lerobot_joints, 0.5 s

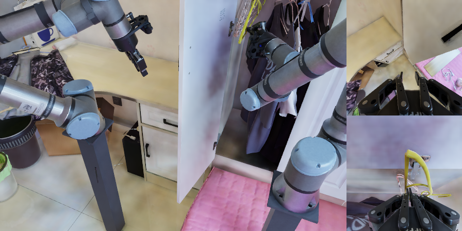R joints -33 -92 -142 54 73 -90, 447 -125 503, 75 66 0, 0 0 100, 5. L joints -139 -40 -126 -84 93 -12, 68 178 447, 26 -23 -94, -60 -80 3, 41. Camera -686 -273 974, 70 30 -65, 40 -92 0
{"right_j1.pos": -32.6, "right_j2.pos": -92.4, "right_j3.pos": -141.6, "right_j4.pos": 53.9, "right_j5.pos": 73.4, "right_j6.pos": -90.3, "right_grip.pos": 5, "left_j1.pos": -138.5, "left_j2.pos": -40.0, "left_j3.pos": -125.9, "left_j4.pos": -84.1, "left_j5.pos": 92.5, "left_j6.pos": -11.7, "left_grip.pos": 46}

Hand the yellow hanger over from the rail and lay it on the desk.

{"right_j1.pos": -29.9, "right_j2.pos": -85.3, "right_j3.pos": -144.7, "right_j4.pos": 46.3, "right_j5.pos": 72.5, "right_j6.pos": -86.1, "right_grip.pos": 0, "left_j1.pos": -149.0, "left_j2.pos": -40.4, "left_j3.pos": -127.0, "left_j4.pos": -80.4, "left_j5.pos": 95.5, "left_j6.pos": -17.3, "left_grip.pos": 46}
